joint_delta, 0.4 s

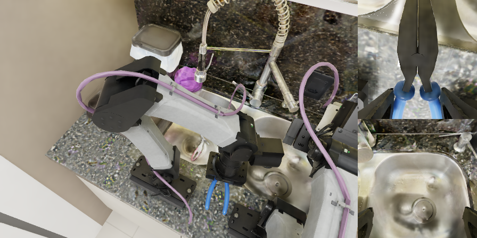R joints -5 39 37 -43 -4 -3, 232 -168 358, 71 0 -71, 0 -100 0, 89. L joints -66 73 38 -56 0 -79, 70 2 230, -1 1 -100, 23 -97 -2, 44. Camera -200 -4 876, 51 27 -82, 47 -88 0

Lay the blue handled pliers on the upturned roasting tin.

R500500500500500500499 L501489517470503501456
